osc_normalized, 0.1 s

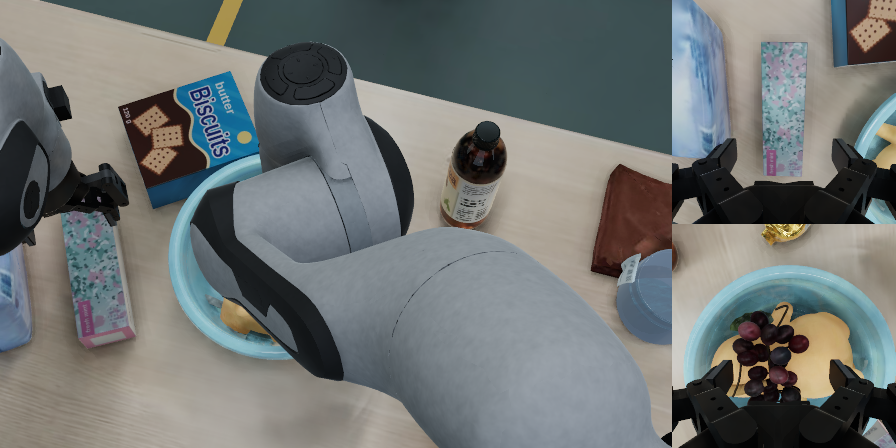R 479 113 142, 0 1 -100, -99 15 0, 85. L 394 372 148, 0 0 -100, 59 -81 0, 85. Camera 122 -48 1037, 39 14 -91, 35 -94 0

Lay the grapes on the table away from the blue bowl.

[0.015, 0.032, -0.002, 0.005, 0.005, 0.020, -1.00, 0.000, 0.000, 0.000, 0.000, 0.000, 0.000, -1.00]
